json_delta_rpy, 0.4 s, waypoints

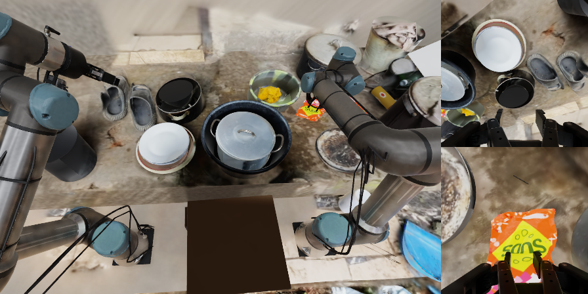R 588 -490 72, 3 4 -100, 60 80 5, 38. L 400 343 440, 50 -29 -82, 50 87 0, 55. Camera -168 17 906, 54 -2 -84, -4 -100 0

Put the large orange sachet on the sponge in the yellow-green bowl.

{"right": {"position": {"x": -5.4, "y": -1.9, "z": 38.4}, "rotation": {"roll": 0.1, "pitch": -0.4, "yaw": -0.1}, "grip": 0.00}, "left": {"position": {"x": -0.2, "y": 0.4, "z": 0.0}, "rotation": {"roll": 0.4, "pitch": 0.2, "yaw": -0.1}, "grip": 0.62}}
